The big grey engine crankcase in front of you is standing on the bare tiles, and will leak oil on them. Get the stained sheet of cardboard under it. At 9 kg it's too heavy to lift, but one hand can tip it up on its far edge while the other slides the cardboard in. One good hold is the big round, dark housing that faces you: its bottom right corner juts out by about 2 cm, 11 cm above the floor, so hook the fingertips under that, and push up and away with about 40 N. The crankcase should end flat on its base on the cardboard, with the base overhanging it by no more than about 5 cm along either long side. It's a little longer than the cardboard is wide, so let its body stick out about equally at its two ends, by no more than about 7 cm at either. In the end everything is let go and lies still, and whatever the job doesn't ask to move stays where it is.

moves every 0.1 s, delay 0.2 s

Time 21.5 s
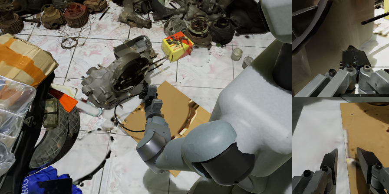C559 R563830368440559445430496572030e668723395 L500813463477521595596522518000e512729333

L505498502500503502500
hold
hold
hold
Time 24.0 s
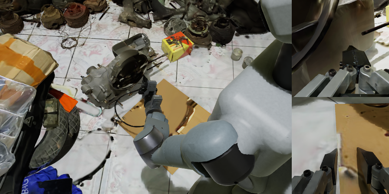C559 R553832371438558446432495573030e661728395 L500807468479518596596524517000e510728334

R488505516501504499500 L487448526511498500500e494496503
R489505517501504498500 L488451523511498499500
R490504519501504498500 L489456520510498499500
R491504519501504499500 L489457522509498499500
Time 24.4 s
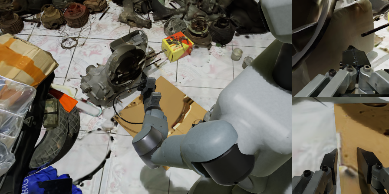C559 R549832375436558449434495575030e659729395 L498803471479516596596524517000e510728334

R491504518501504499500 L489455523510498499500
R490504518500504499500 L489454523510498499500
R489504518500504499500 L489454522510498500500
R490505517501504499500 L489454522510499500500
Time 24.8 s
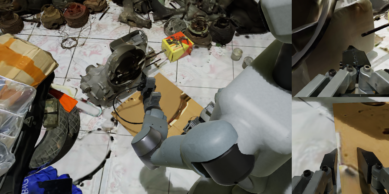C559 R544832381435558451438495578030e656730396 L498804470479517596596524517000e509728334

R490504516501504499500 L489454524511499500500e499497506
R490504517501504498500 L489454526511499500500e502497509
R490504519500504498500 L489456524511497499500
R489505517500504499500 L491458520510498499500
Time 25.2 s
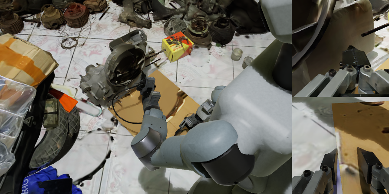C559 R539832385433558454441495580030e653732397 L498803471479517596596524516000e509728333

R490505516501504499500 L492459518510498499500
R490505516501504499500 L491459520510498499500
R491505518501504499500 L491458521510498499500
R491505519500504499500 L491458521510498499500
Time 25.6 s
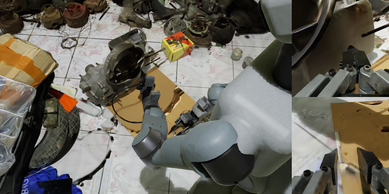C559 R534832390431558457444495583030e649733397 L497802471479517596596524517000e510728333

R490506517500504498500 L492458520510498499500
R490506517501504498500 L492458520510498499500
R491505517501504498500 L492457520510498500500
R492506517501504499500 L491457521510499500500
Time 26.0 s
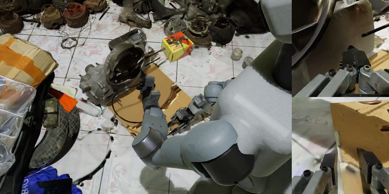C559 R528832395429558459447495585030e645734398 L497803471478517596596524517000e510728333

R491506518500504499500 L491458521510499499500
R491505518500504498500 L492458521510499499500e500498505
R492505518500504498500 L491457520510498500500e499498504
R492505517501504498500 L491457520510498499500
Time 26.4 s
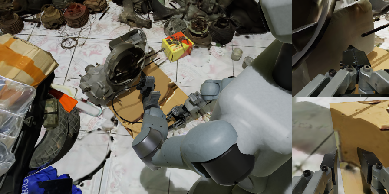C559 R523833400427557462451495587030e641735399 L497803471479517596596524517000e510728333

R492506516501504499500 L492458520510498499500
R492505517500504499500 L492457520510498499500
R493505518500504498500 L492457520510498499500
R493505518500504498500e493499509 L492457520510498499500
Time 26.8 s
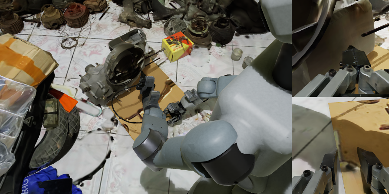C559 R518833405426558465454495589030e637736401 L497803471479517596596524517000e511729333

R492505517501504499500e492499510 L492456520511498499500
R492505516501504499500 L492456522511498499500
R490506515500504498500 L492456524511498499500
R490505515500504498500 L491455523511498499500
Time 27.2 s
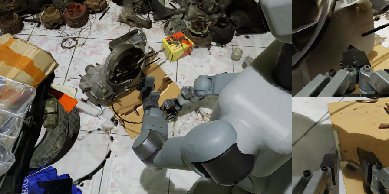C559 R513833411425558468458495591030e633736403 L497803471479517596596524517000e511729332

R493504517500504499500 L491454522511499500500
R494505515500503499500 L492454521511499500500
R494505514501503499500 L492454521511499500500
R497503514501504498500 L492454523511499499500
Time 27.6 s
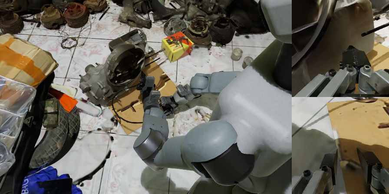C559 R508833415424557470461496592030e629736405 L497804471478518596595524517000e511729333

R497506518501505498500e496497509 L493453524511499499500
R498503514501503499500e497497510 L494455522511499499500
R502503511 L497458521511499500500
R503503510 L498461520511499500500
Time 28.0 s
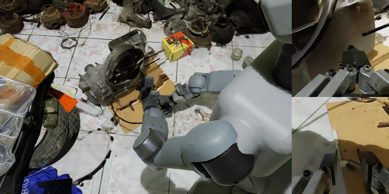C559 R507833416424558471462496593031e628736406 L496804471478518596595524518000e511729333

R504502510 L499465518510499499500
R504502509 L500468517510500499500
R505503508 L501469518510500499500
R505503507 L501471519509500499500e511499513
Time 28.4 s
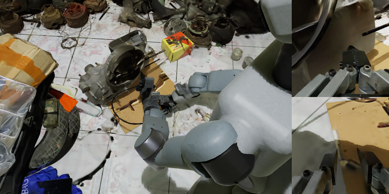C559 R507832417424558471462496593031e628735407 L497805471477517596595524518000e513729334

R505503507 L502473518509500499500
R505503506 L501474516508499499500
R504504504e503498505 L500473514508499499500
R503505503e502498506 L500473515507500499500
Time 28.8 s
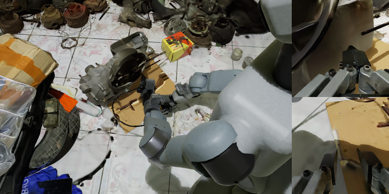C559 R508832417423558472463496593031e628735407 L498808470478517596595524518000e516730335

R503505502 L500477515506500499500
R504504503 L500477516506500499500
R505503503 L500479514505500500500
R505503503 L501482512504500501500
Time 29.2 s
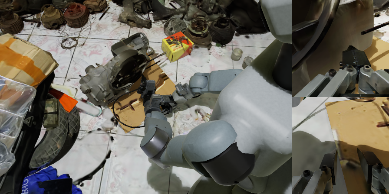C559 R508833417423558473463495593031e629735408 L498808470477517596596523519000e517730336

R505503503 L501484510504500500500
R504504501 L501486510503501500500
R502505501 L501488509
R502505501 L502489508502501500500
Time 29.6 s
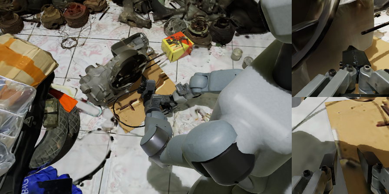C559 R508833417423558473464495593031e629735408 L498808470477517596595523519000e517730336

R503505501 L501489508
R504504501 L501489508
R504503501 L501489508
R505503501 L501488508
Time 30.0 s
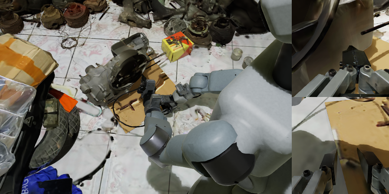C559 R508833417423558473464495593031e629735408 L498809470477518596596523518000e517730336

R500500500500500500500 L500500500500500500500
hold
hold
hold
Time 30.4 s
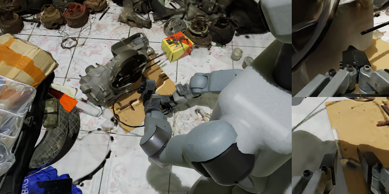C559 R508833417423558473464495593031e631734408 L498809470477518596596523518000e516730336

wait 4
R507493512499505500500 L500500499499500500500
R513486524499510500500 L500502498498500500500
R514486526500510500500 L500502498
R511489525499511500500 L500504497497500500500
R511491530498514500500 L500505496496500500500
R513495528499512500500 L501504497
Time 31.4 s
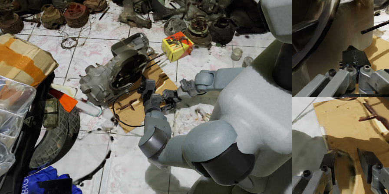C559 R512829425421558481475497597031e637734407 L498809470477520595596523518000e515730335

R513496528499512500500 L502504497498500499500
R513495531498514500500 L501506496497500499500
R512495528499512500500 L501506495497501500500
R511497529499513500500 L501505496
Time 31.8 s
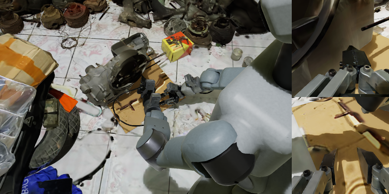C559 R516827436419558494493499600031e642733404 L498810469477523595596524517000e514730333

R509499533498516499500 L501504498
R507500524498511499500 L502503499
R505499523499511500500 L501503499
R508500531498515500500 L501503498
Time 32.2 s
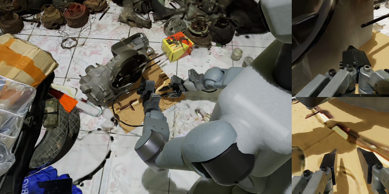C559 R520826448420559508511502599031e644734401 L498811468478524595596524516000e513730332

R507500523498511500500 L501503498
R507500524499511500500 L501503498
R509501532498516500500 L500503498
R508502523498512500500 L500503498
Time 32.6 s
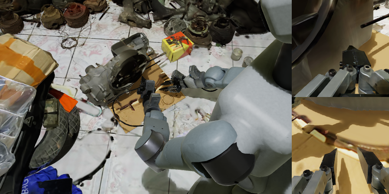C559 R522826458422559520527504596031e643734399 L498811468478524595596524516000e513730332

R508502523499511499500 L501502499
R509503527498513499500 L501502499
R508501524498511500500 L501502499
R507501521499506500500 L501502499
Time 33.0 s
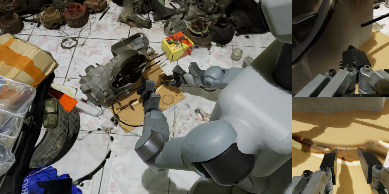C559 R525827468426560532544506590031e641736397 L498811468478524594596524516000e512730332

R507503518500503499500 L501502499
R506503517 L500502499
R506503514500502500500e500497512
R505502512e501497511
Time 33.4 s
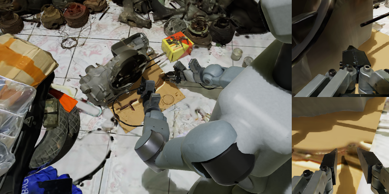C559 R527827476429560537551507586031e639736397 L498811468478524594596524516000e512730332

R505503509
R503502508
R503501509
R503501509
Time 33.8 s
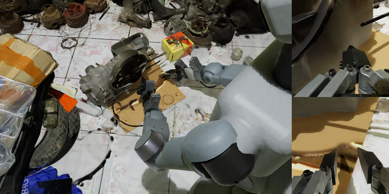C559 R528828480430560538552507585031e639735401 L498811468478524594596524516000e512730332

R504500507
R503500504
R502500503
R501500502
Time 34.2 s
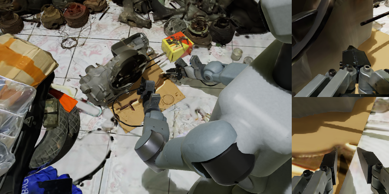C559 R529829482430560538552507585031e638735402 L498811468478525594596524516000e513730332

R501499502
hold
hold
hold
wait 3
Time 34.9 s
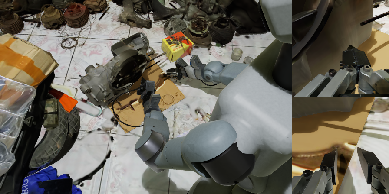C559 R529829482430560538552507585031e638735402 L498811468478525594596524516000e512730332

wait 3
Le490493508
Le482485518
L502498502e484485517
L503498502
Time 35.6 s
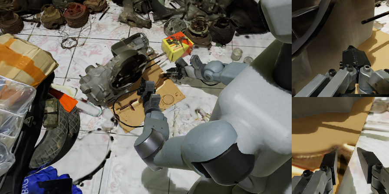C559 R529828482430560538552507585031e638735402 L497812467477525594596522518000e511728334

L502499501
hold
L499498501
L499498501
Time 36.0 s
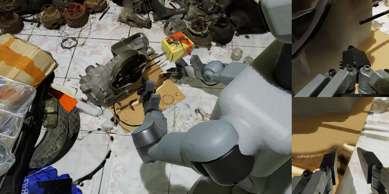C559 R529828482430560538552507585031e638735402 L498812468478525594596524516000e508725337

hold
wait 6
R500502503 L498498501500499499500
R500505507 L496496504
R498507507 L496491508502499500500
